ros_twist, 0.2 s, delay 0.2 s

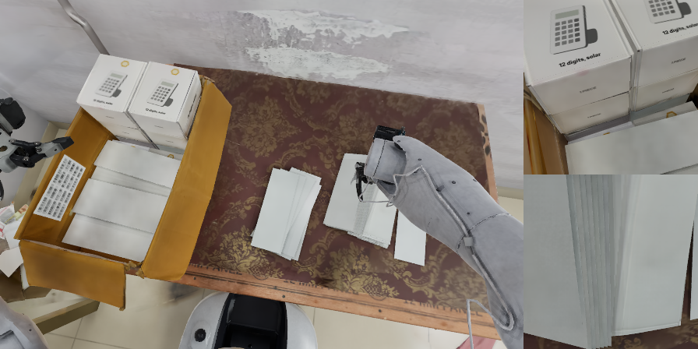R 541 -278 128, 23 -24 -94, -20 -96 20, 120. L 455 453 384, 90 -36 -26, -38 -93 -2, 120. Camera 247 -1 849, 34 6 -94, 16 -99 0

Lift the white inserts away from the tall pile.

right_twist: {linear: {x: -0.017, y: 0.081, z: -0.031}, angular: {x: -0.03, y: 0.01, z: 0.00}}
right_gripper: {position: 0.120}
left_twist: {linear: {x: 0.000, y: 0.000, z: 0.000}, angular: {x: 0.00, y: 0.00, z: 0.00}}
left_gripper: {position: 0.120}
